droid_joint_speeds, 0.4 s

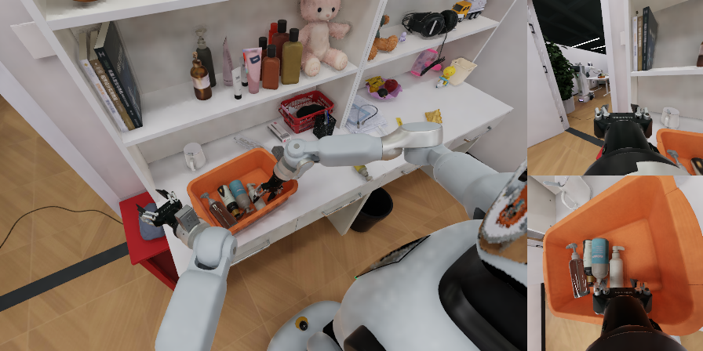R joints -4 58 -56 81 143 -29 47, 539 -36 35, 18 38 -91, -12 -91 -40, 68. L joints 50 -41 9 -113 -57 11 -65, 614 322 266, 93 33 -18, 33 -94 -7, 68. Camera 86 246 895, 51 -33 -79, -55 -84 0

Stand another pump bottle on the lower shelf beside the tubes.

[-0.01, 0.02, -0.01, -0.04, -0.01, -0.02, -0.05, 0.85, 0.00, 0.00, 0.00, 0.00, 0.00, 0.00, 0.00, 0.33]
